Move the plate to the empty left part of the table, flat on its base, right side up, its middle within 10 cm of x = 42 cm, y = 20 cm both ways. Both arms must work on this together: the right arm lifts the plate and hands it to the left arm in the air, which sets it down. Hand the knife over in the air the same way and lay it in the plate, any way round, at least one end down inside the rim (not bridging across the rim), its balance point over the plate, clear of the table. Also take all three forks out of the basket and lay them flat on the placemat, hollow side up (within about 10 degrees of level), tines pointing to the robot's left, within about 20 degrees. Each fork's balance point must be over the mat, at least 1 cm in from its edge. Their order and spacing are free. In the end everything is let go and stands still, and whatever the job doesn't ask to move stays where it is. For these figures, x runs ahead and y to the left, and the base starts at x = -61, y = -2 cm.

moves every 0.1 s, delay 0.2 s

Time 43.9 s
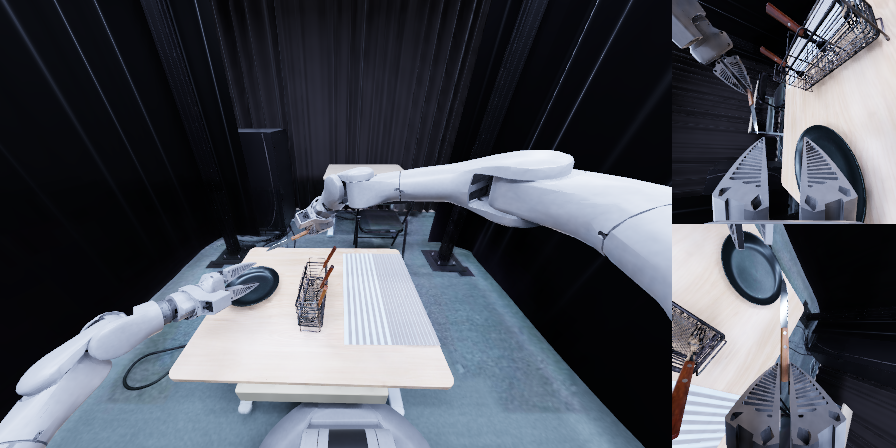C529 R471602418461574555453433557013e575534325 L435616385548529583511592461065e398585230 E500530

L547462550496503480500e489486557
L537474544492502483500e490481553
L527485538490501487500e491479547
L517494533490499491500e493478539
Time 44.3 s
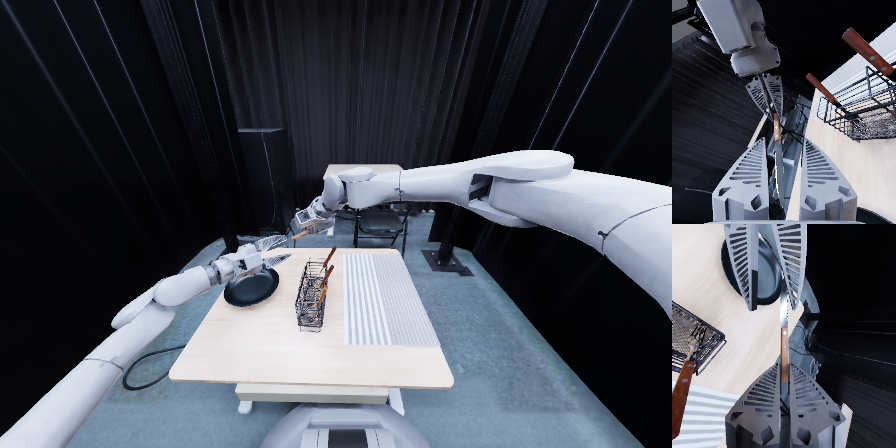C529 R471602418461574555453433557013e575534325 L457603403561518577535581453065e394581251 E500530

L507499526490498493500e494480530
L501501520492498495500e495484522
L498500513496498498500e497489513
L498498507e499495505
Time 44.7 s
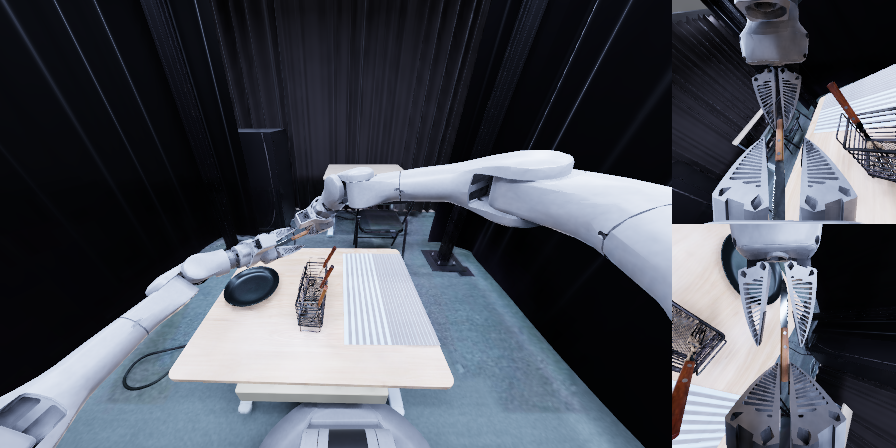C529 R471602418461574555453433557013e575534325 L463604413563522575545568442065e392575264 E500530

L499498503
hold
hold
hold
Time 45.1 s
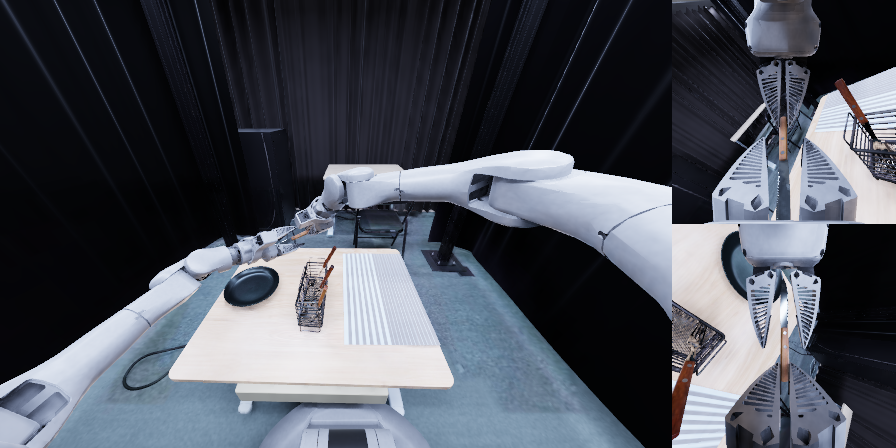C529 R471602418461574555453433557013e575534325 L462604414562523575546568442065e391573266 E500530

hold
L500499500500500500460
L500499500500500500460
L500500500500500500460
L500500500500500500478
L500500500500500500486
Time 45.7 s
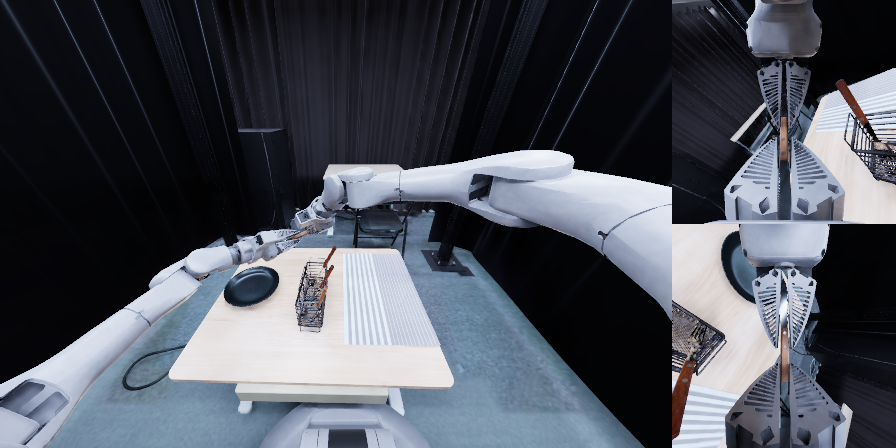C529 R471602418461574555453433557013e575534325 L462603414562523575546568442015e391572266 E500530

L500500500500500500487
L500500500500500500487
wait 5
R501499499500500500540
R502497498500500500540
R501498499500500500540
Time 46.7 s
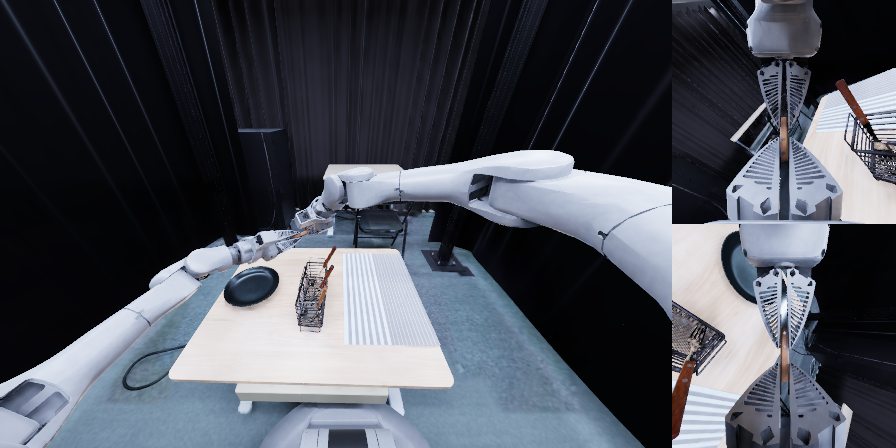C529 R471602417461574555453433557021e575534325 L462603414562523575546568442014e391572266 E500530

R501498501500500500528
R500499500500500500519
R500499500500500500508
hold
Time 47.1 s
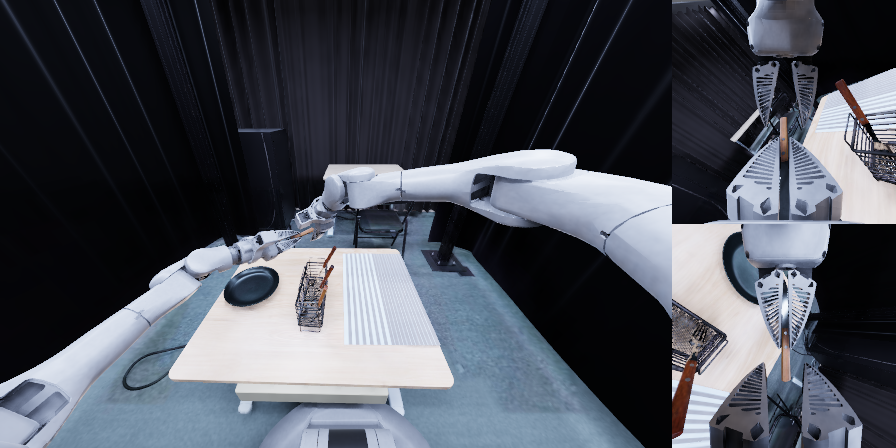C529 R472601417461574555453433557072e576534325 L462603414562523575546568442014e391572266 E500530

hold
R517500506498503499500e505496500
R562503518495511496500e520490497
R619505527492522494500e539484491
R663502524489531494500e554479484
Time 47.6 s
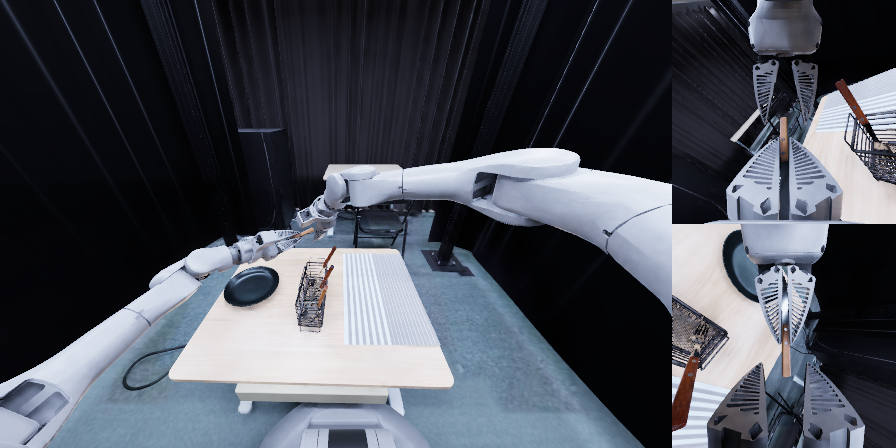C529 R481602419466577554454436562073e580532324 L462603414562523575546568442014e391572267 E500530

R608498512493521497500e536486488
R612495500491523499500e538486483
R638501479486530501500e547485474
R602497486491522501500e535489480
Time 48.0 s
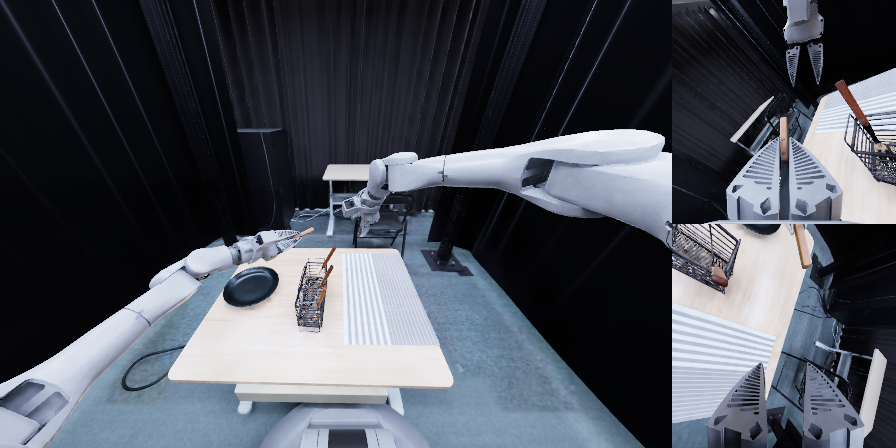C529 R530604424488586550475448582073e595526318 L462603414562523575546568442014e391572267 E500530

R581496478492519503500e530492479
R579501466490520505500e530493476
R565500472492517504500e525495479
R527498488497508502500e510498491
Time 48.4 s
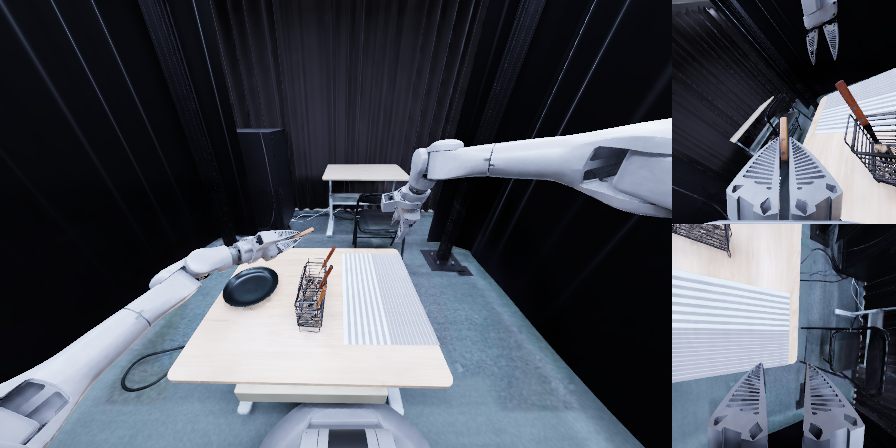C529 R571604415500592539506461592073e607522311 L462603414562523575546568442014e391572266 E500530

R506499497
hold
hold
hold
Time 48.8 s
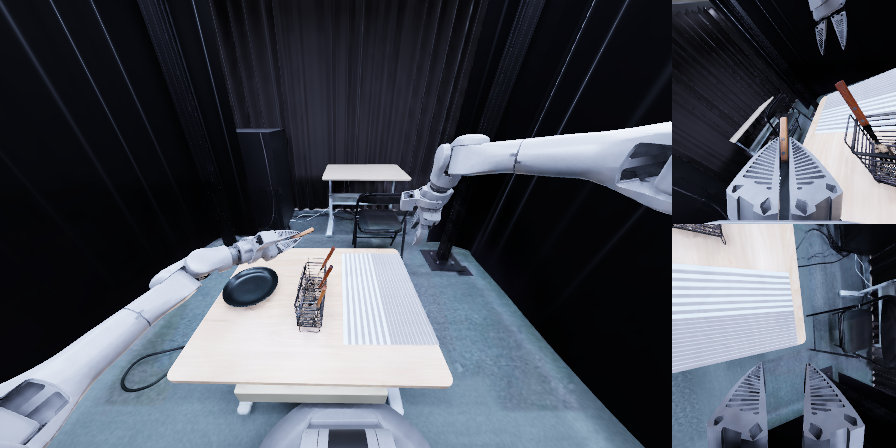C529 R578603412502593536513464592073e612521307 L462603414562523575546568442014e391572266 E500530

L482517498494498500490e497497497
L438554488479492500490e490489488
L395590467464485499490e483480478
L426565472474489499490e488485484
L430560457473490497490e489483485
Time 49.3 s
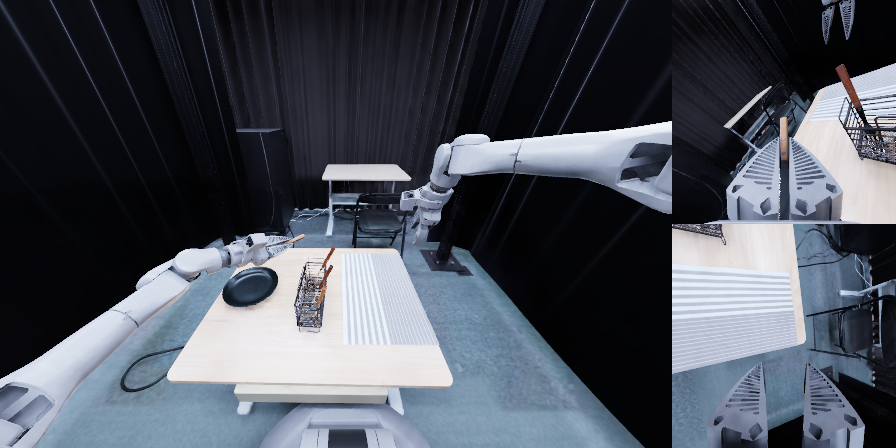C529 R578603412501593536513464592073e612521307 L440620410554540574554550432014e388569263 E500530

L426554442469489493490e488478483
L438543448474490495490e490480486
L475521473488496498490e496491494
L494507492497499499490
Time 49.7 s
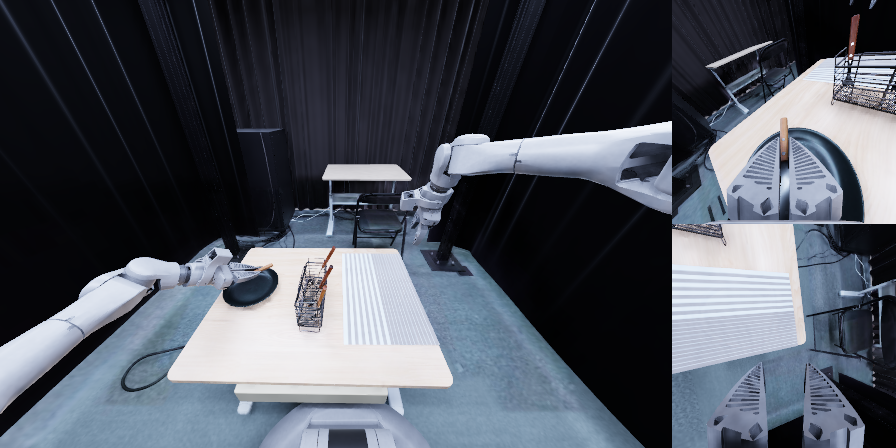C529 R578603412501593536513464592073e612521307 L414639392549561562566520428014e384562257 E500530

L499503498
L501501499
L501501499
hold
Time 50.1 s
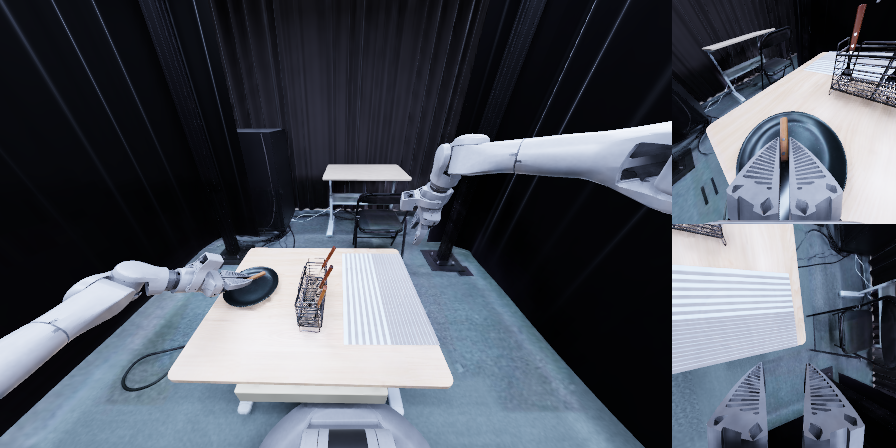C529 R578603411501593536513464592073e612521307 L413641390549563561567518428014e383561256 E500530

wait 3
L500506500
L500512500
L501511500
L500510501
L499512501
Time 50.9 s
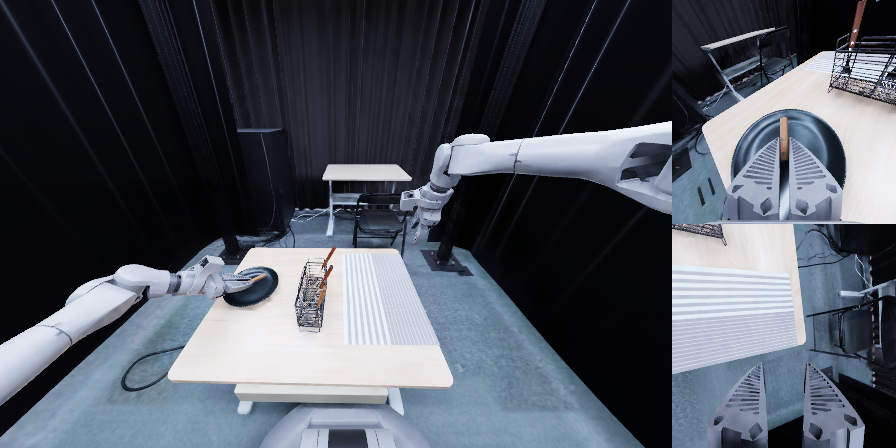C529 R578603411501593536513464592073e612521307 L413644390549562561567517428014e384562256 E500530

L498510502
L498507502
L499507502
L499504501500500501514
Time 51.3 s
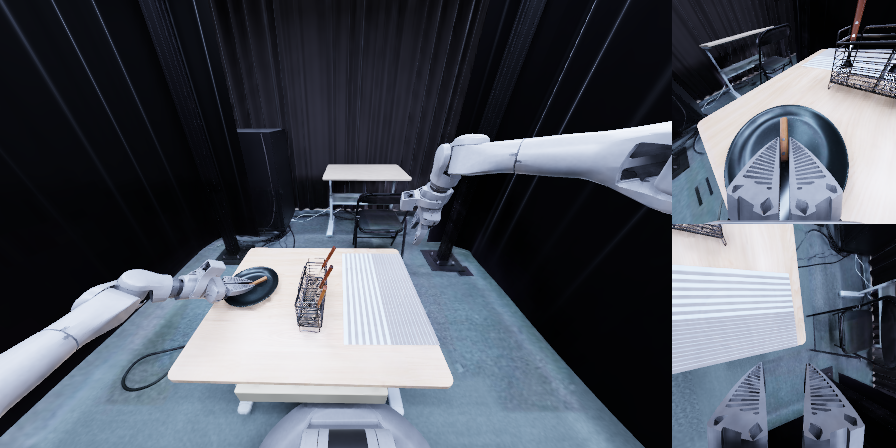C529 R578603411501593536513464592073e612521307 L413648389549562561567517428014e385564257 E500530

L499500502500500501513
L498495502500500501517
L498490501500500501508
L498487501500500501509
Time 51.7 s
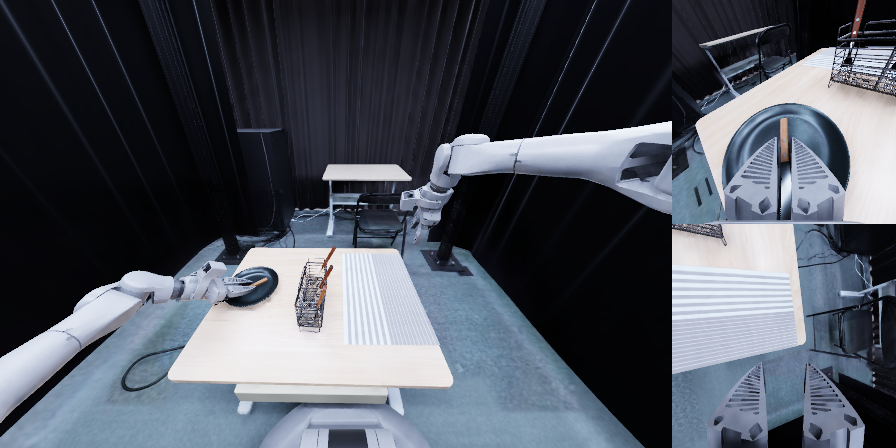C529 R578603411501593536513464592073e612521307 L413648390549562561567517428027e385564257 E500530

L500487499499500501507
L500488499
L499488499500500500505
L499487499500500500505
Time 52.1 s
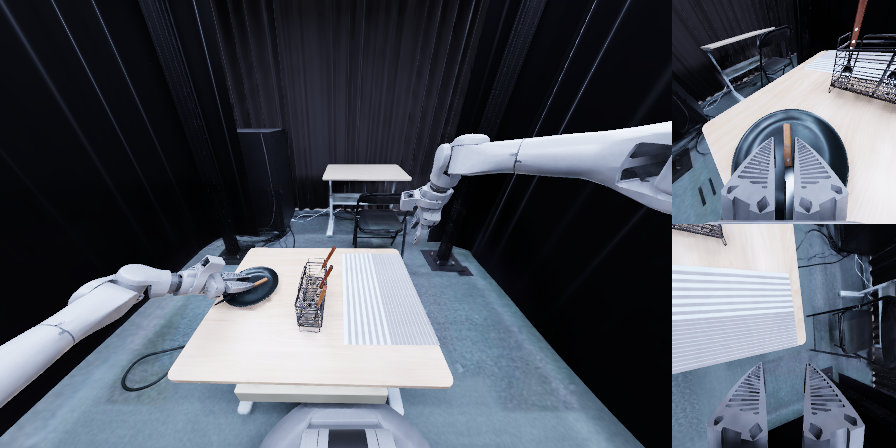C529 R578603411501593536513464592073e612521307 L413642390549563561567518428035e384561256 E500530

L500489499
L500494499
hold
hold
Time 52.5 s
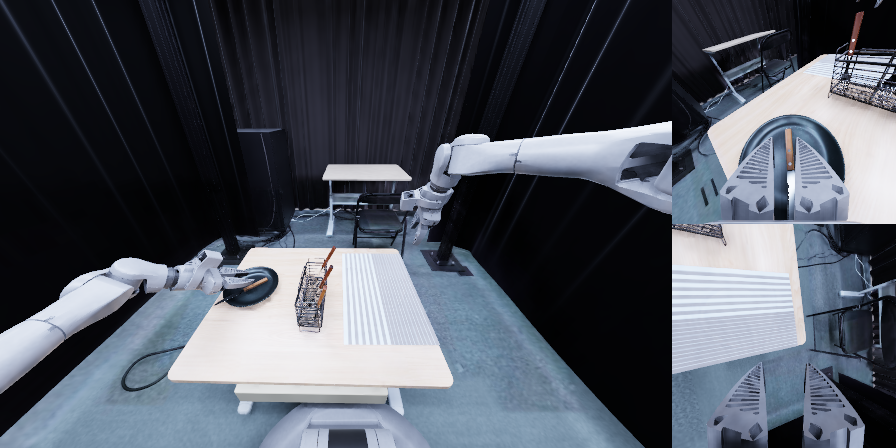C529 R578603411501593536513464592073e612521307 L413637390549562561567518428038e383559255 E500530

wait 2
L507496500500501500500e500499501
L526482503501504498500e499497503
L552464504502509496500e499494506
L575448500503513495500e499492510
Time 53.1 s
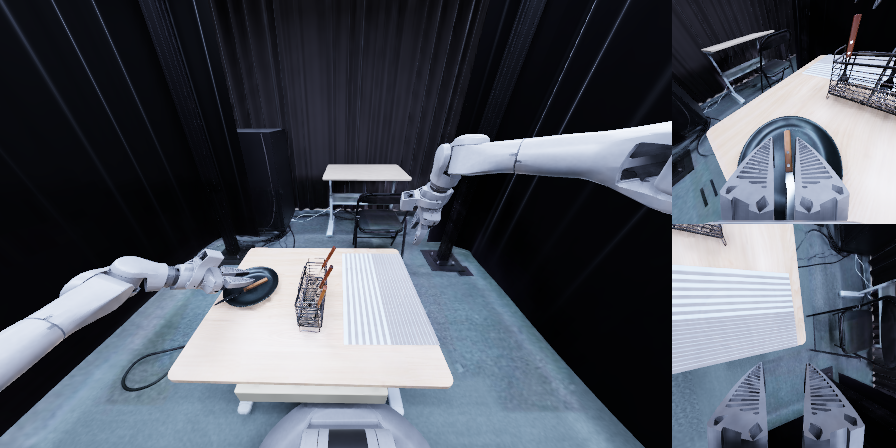C529 R578603411501593536513464592073e612521307 L417635390551562560566517427038e382558256 E500530

L591437490503517495500e499490511
L601435475502520496500e499488512
L601437460501521497500e499486512
L596443445500522499500e498485511
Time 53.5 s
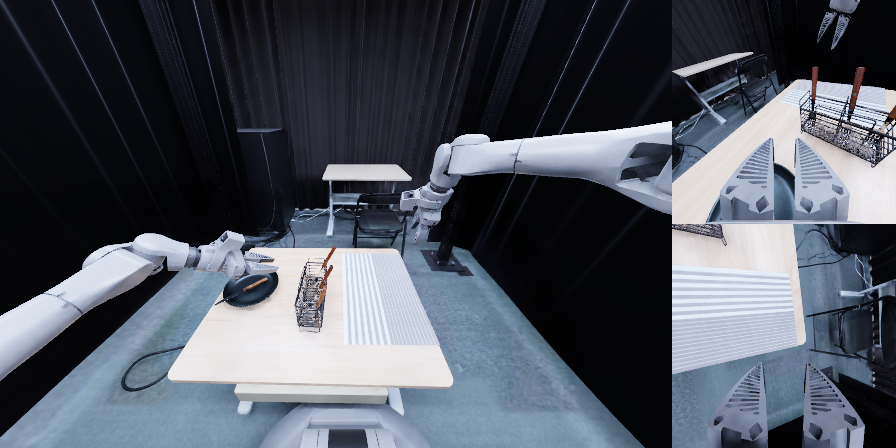C529 R578603411501593536513464592073e612521307 L453613386568556548549515414038e382555259 E500530

L584454434499522501500e499486510
L569465431499520503500e499487509
L552477436499517503500e499488507
L535487448499513503500e499491505
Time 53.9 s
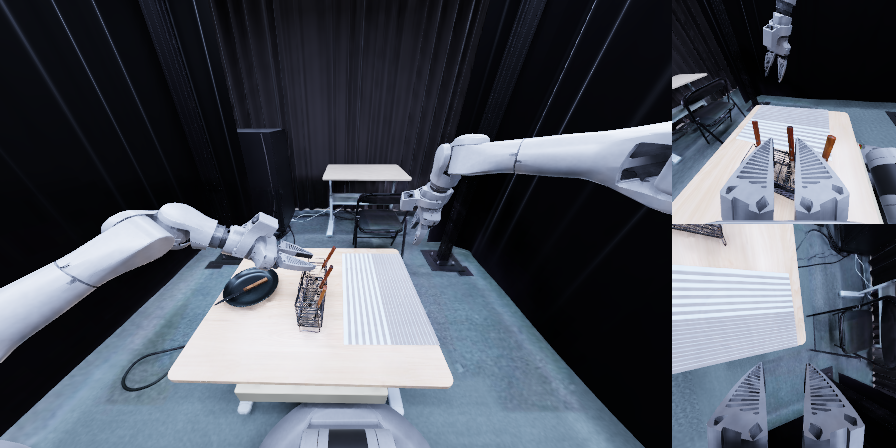C529 R578603411501593536513464592073e612521307 L489594360579556524521512403038e381550263 E500530

L519494468500508503500e500494503
L507498487500503502500e500497502
L501499498
hold
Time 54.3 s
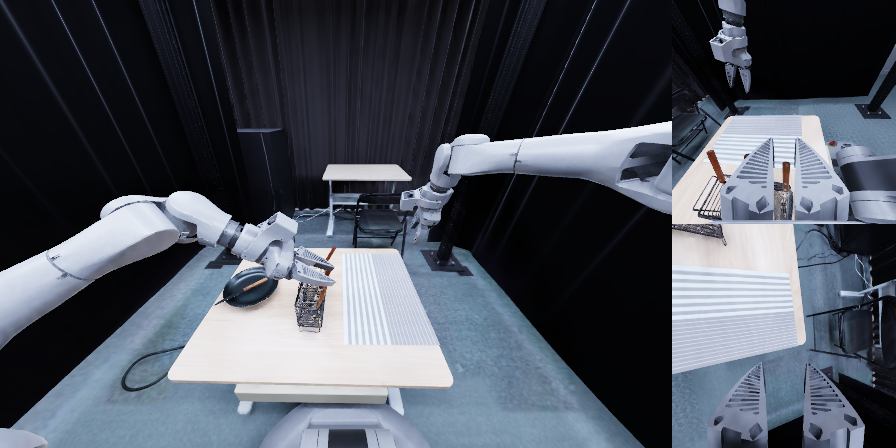C529 R578603411501593536513464592073e612521307 L499590345580559514508512401038e381547264 E500530

hold
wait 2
L499506500501501495500
L498511501501501491500
L497517500500501490500
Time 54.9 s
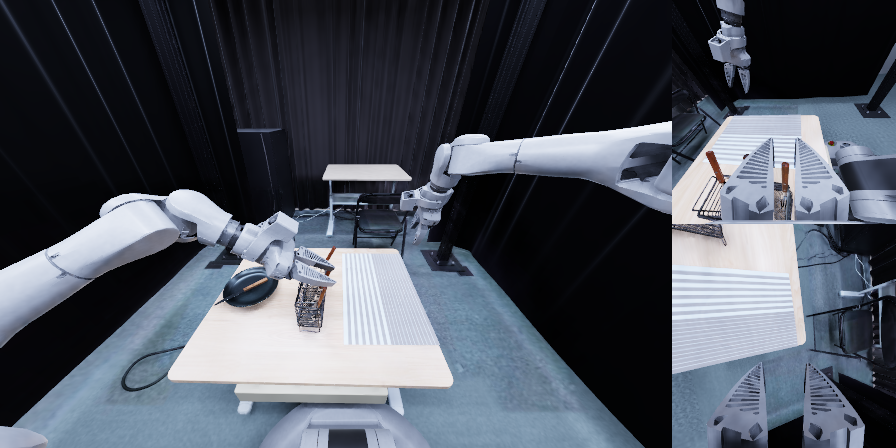C529 R578603411501593536513464592073e612521307 L499590346581557514508513401038e381549263 E500530

L497517500500501490500
L497517500500501489500
L497516501501501489500
L497515501501501489500
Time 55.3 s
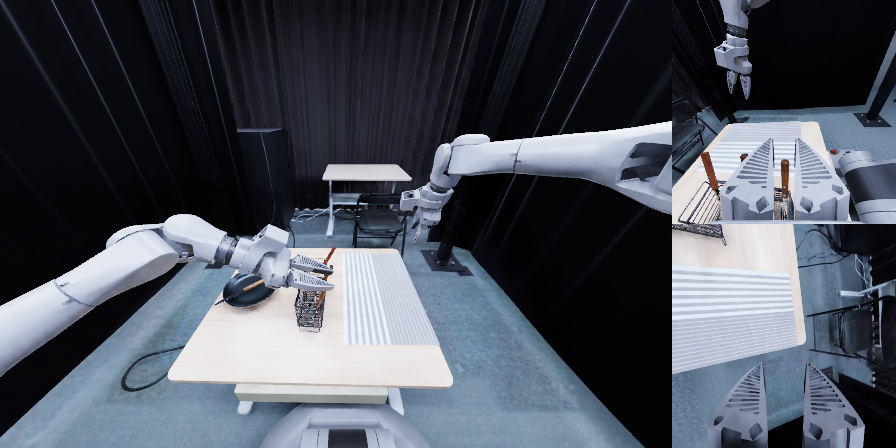C529 R578603411501593536513464592073e612521307 L498595346589544512507512401038e382556258 E500530

L497515501501501489500
L496514502501501490500e505514499
L495514502501501490500e506512501
L494512503501501489500
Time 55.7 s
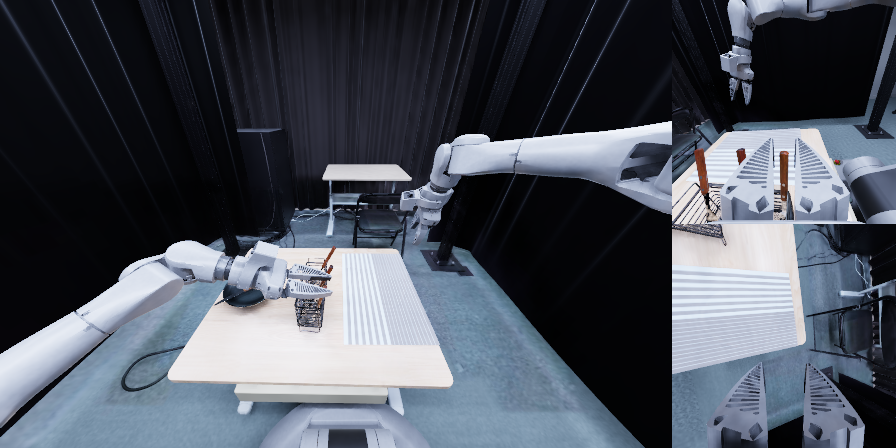C529 R578603411501593536513464592073e612521307 L497601346595531511507513401038e385565256 E500530

L494511504501500488500
L495510504502500488500
L496510503502501489495e509513512
L497509504501501491495e507507515
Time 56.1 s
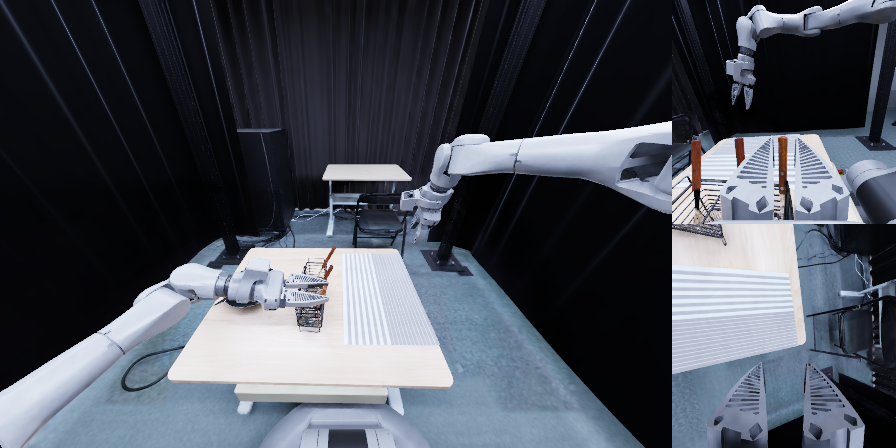C529 R578603411501593536513464592073e612521307 L494606346598516510508512401038e388571257 E500530

L495504507502499496463
L498499505501499499466
L500499501500500500486
L500500501500500500486
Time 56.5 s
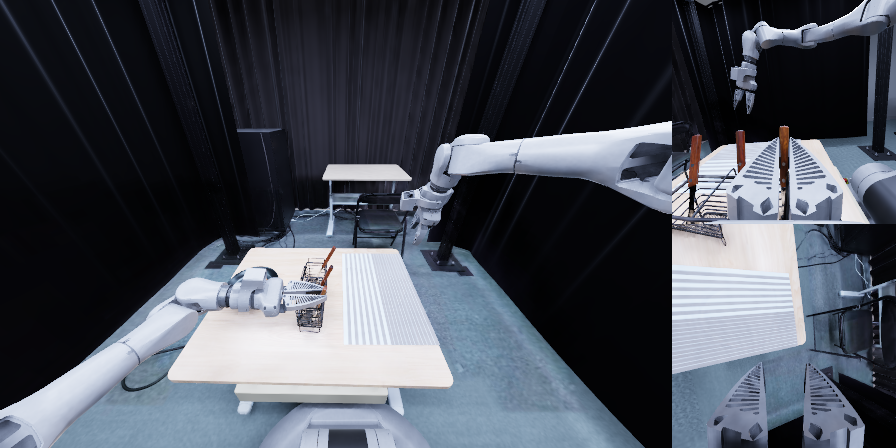C529 R578603411501593536513464592073e612521307 L493609346599508509508513401015e391575260 E500530

L500500501501500499486
L499495503
L498489505
L497486506e492483507
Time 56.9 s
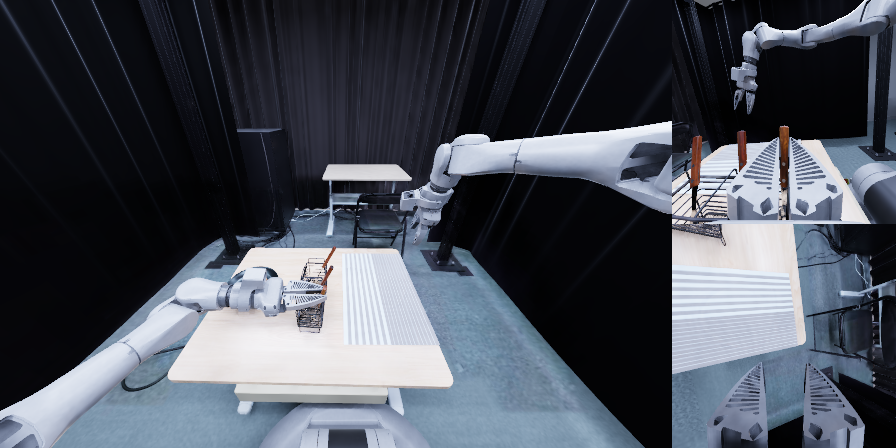C529 R578603411501593536513464592073e612521307 L493608347599507509508513401015e390574261 E500530

L497490504e491482508
L495490506
L496487507
L496486507
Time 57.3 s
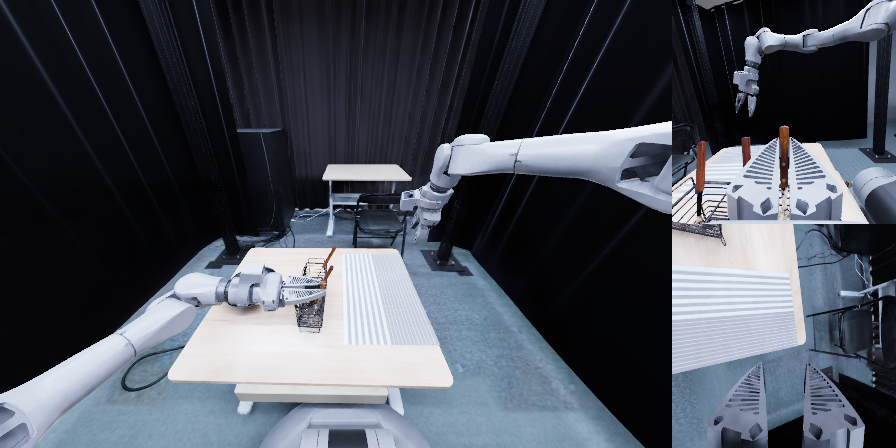C529 R578603411501593536513464592073e612521307 L492604348599507509508513401015e389570263 E500530

L497490506e495486506
L499490503e493483505
L499486503501499502490
L500484502
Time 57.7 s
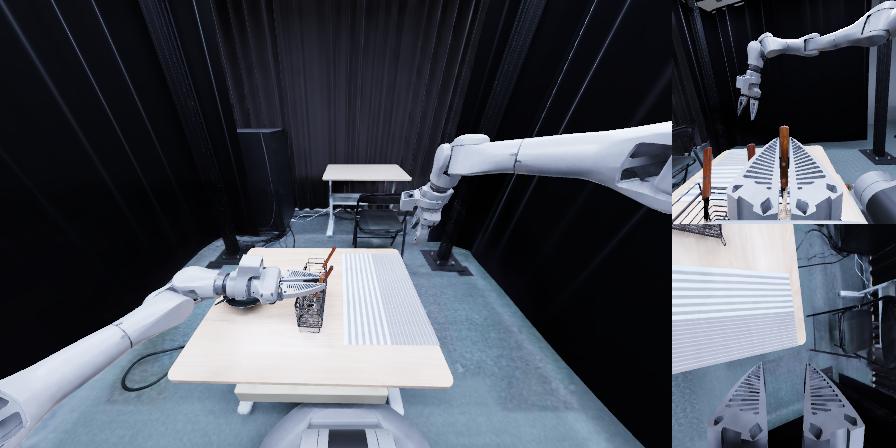C529 R578603411501593536513464592073e612521307 L491599350599507509508512401015e387566264 E500530

L504489499501499504490
L508492497502498507490
L510493496503498509490
L507499495502499507490
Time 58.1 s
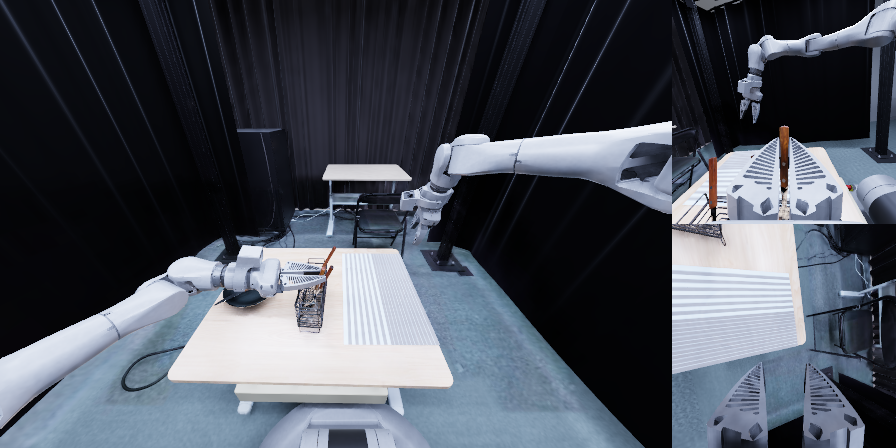C529 R578603411501593536513464592073e612521307 L493592350599511511510515402015e384559263 E500530

L508502496502499508490
L511502498502498510490
L508501498502499508490
L508503497502499508490e498499492
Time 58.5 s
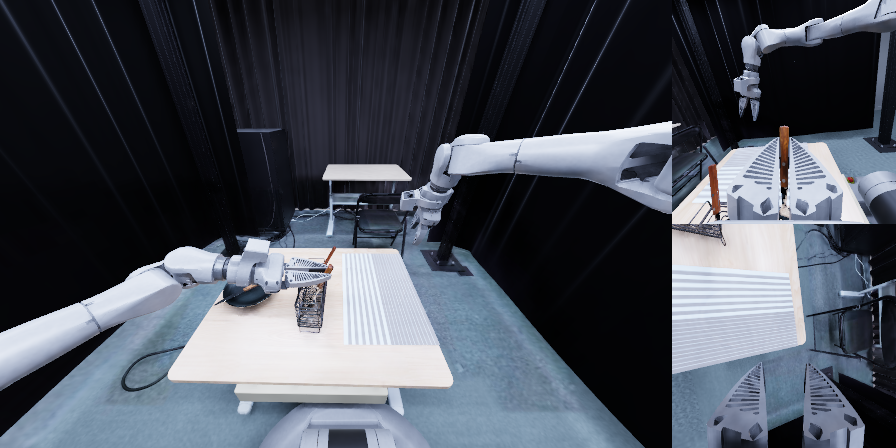C529 R578603411501593536513464592073e612521307 L498591349597521514510519402015e382551261 E500530

L511501498503497510490e498500490
L510503496501498506490
L510507495501498507490
L511505499502497511490
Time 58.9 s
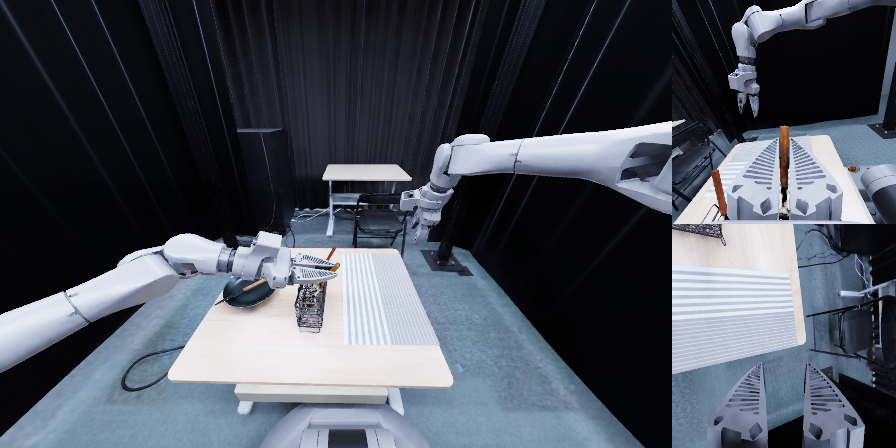C529 R578603411501593536513464592073e612521307 L501590349594531517510523403015e381548259 E500530

L508503498502499509490e501509498
L508502501503498509490e502517500
L513501501502497509490
L510499501503498507490
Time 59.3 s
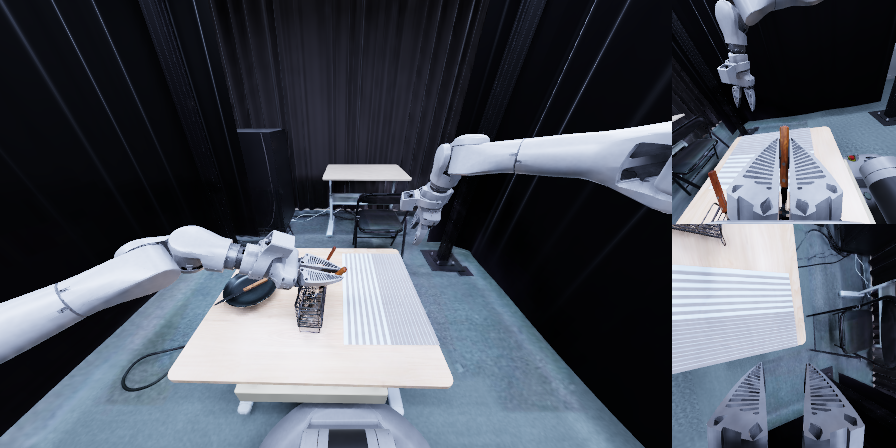C529 R578603411501593536513464592073e612521307 L505592348588542521510527404015e381547259 E500530

L507498504504498508490e502506509
L508501503503497510490e504509514
L508497503502498506490
L506496506503499506490
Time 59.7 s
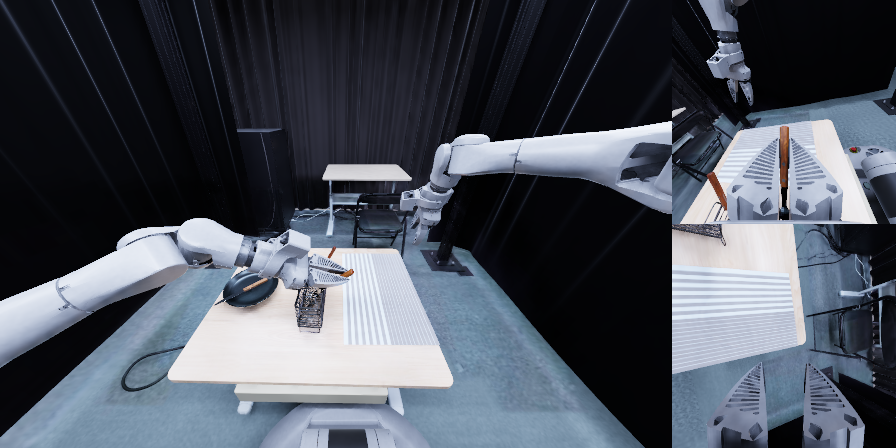C529 R578603411501593536513464592073e612521307 L509594347581553524509530405015e381549262 E500530

L506499505503498507490
L506495506504498507490
L506494506504498507490
L505492507503498507490e509505524
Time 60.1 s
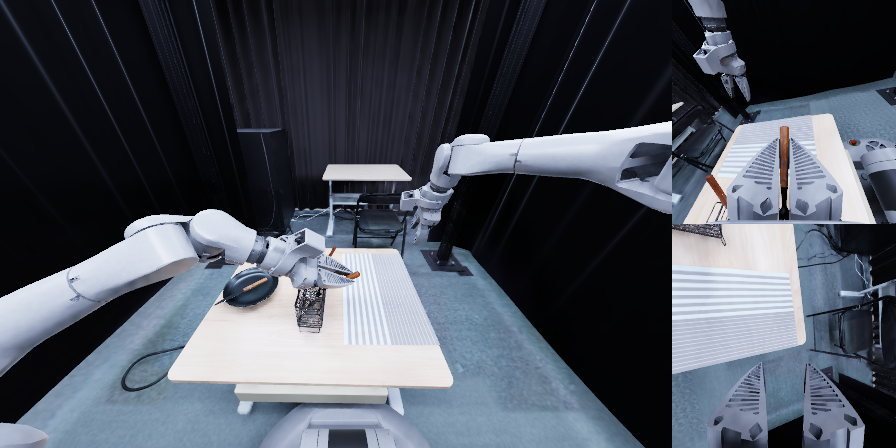C529 R578603411501593536513464592073e612521307 L512595347576559527508532406015e383550269 E500530

L505490507503498506490
L506491506503499504490
L505492506503499503490
L502488505502499502490
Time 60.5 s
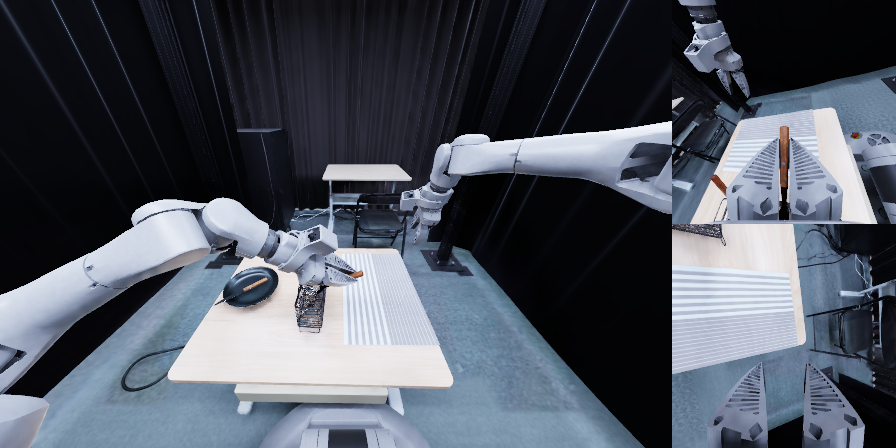C529 R578603411501593536513464592073e612521307 L514594348570565529507534406015e386551277 E500530

L501483504
L502483502
L502490502e501492506
L501495501e500493503
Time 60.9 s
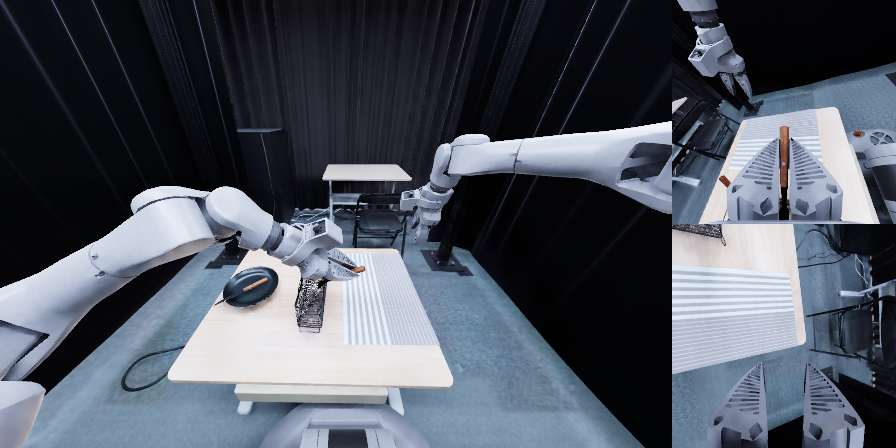C529 R578603411501593536513464592073e612521307 L514589349568566531507536407015e387550281 E500530

L499497503
L500498502
L500498502
L500499502
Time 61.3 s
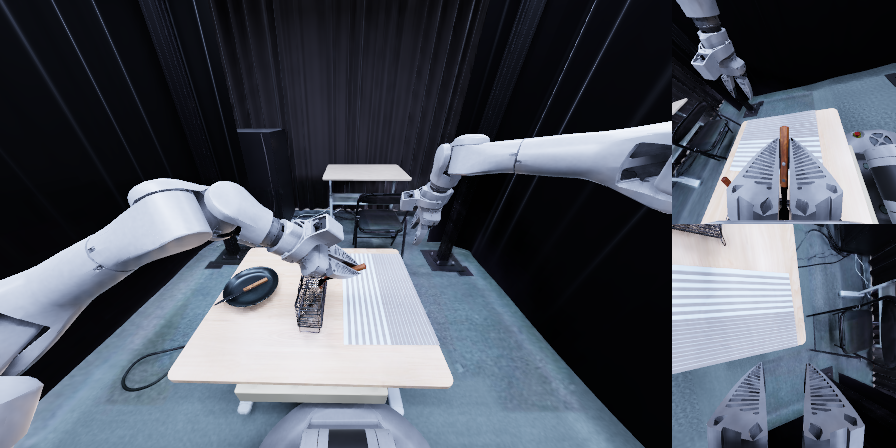C529 R578603411501593536513464592073e612521307 L515588349568566531507536407015e387549282 E500530

hold
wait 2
L503500501e502501505
L511499501498500498490e506503510
L522499501495501496490e511505518
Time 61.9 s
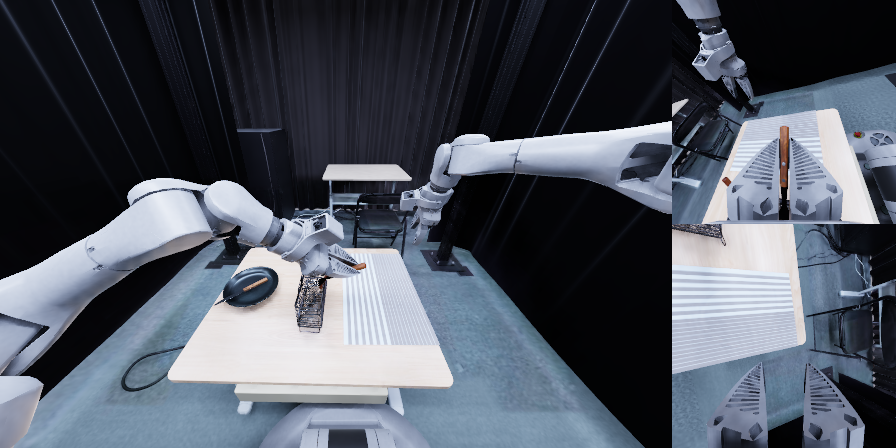C529 R578603411501593536513464592073e612521307 L515588349568566531507536407015e388549284 E500530

L533498500493501494490e516506525
L543497499491502492490e522506531
L552498496490504493490e528505536
L559501491489505494490e536501542
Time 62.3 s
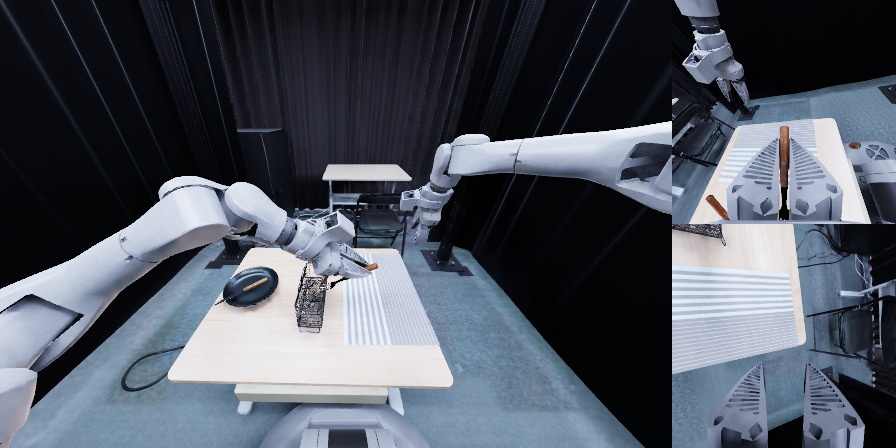C529 R578603411501593536513464592073e612521307 L527589349574564523508526404015e394550292 E500530

L564504484488505496490e542495545
L565511479489506500490e549489545
L562518475490507504490e556482544
L555527471492506509490e560475540
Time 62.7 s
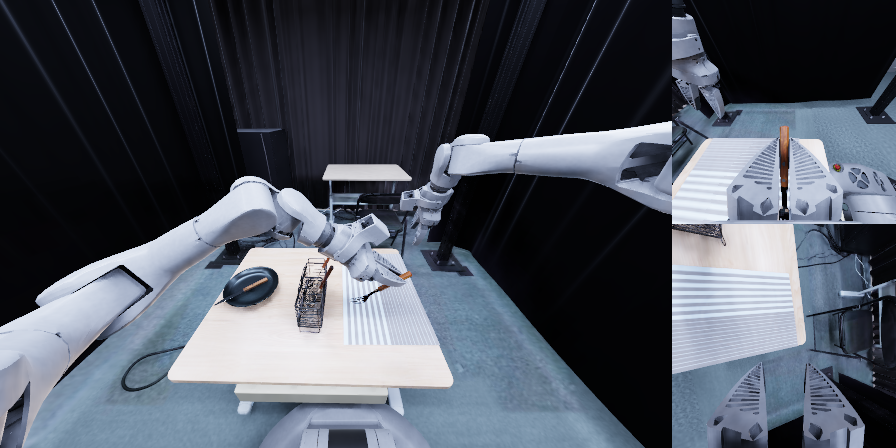C529 R578603411501593536513464592073e612521307 L551595342577563506502507400015e410549308 E500530

L545537472495505513490e563468535
L531545476498505516490e564464527
L517550486502503519490e564462519
L503551497505501520490e562461511
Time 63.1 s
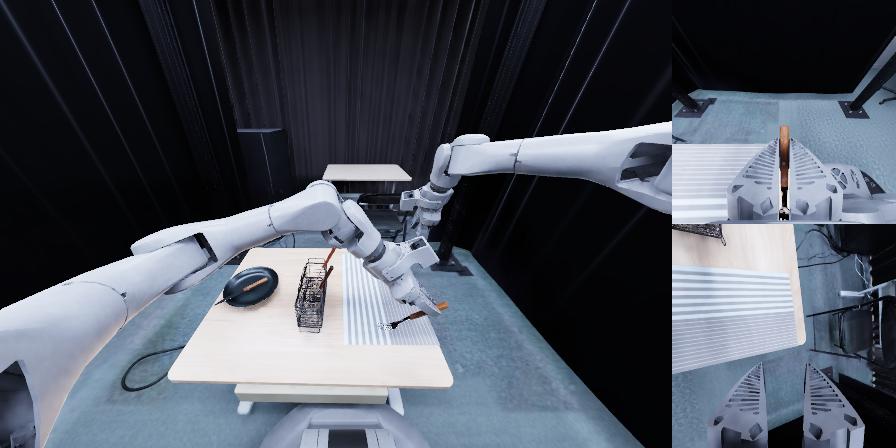C529 R578603411501593536513464592073e612521307 L568613330565576493495495400015e433539321 E500530

L490549509508500521490e559462504
L481542522511499520490e554465499
L476533529512499519490e547469494
L473524533512498516490e540474492
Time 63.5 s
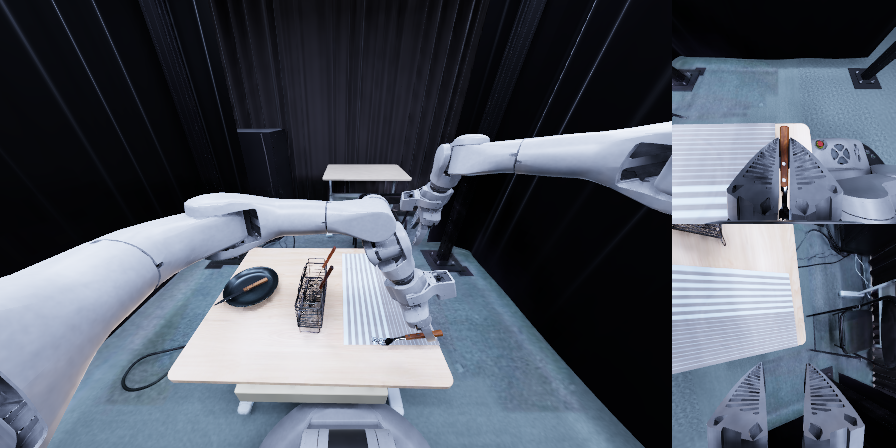C529 R578603411501593536513464592073e612521307 L564635331540592501497502400015e454526325 E500530

L475516533511498513490e532479491
L482508528509499510490e524485493
L490503518506499506490e515491495
L495501507503500503490e506496498
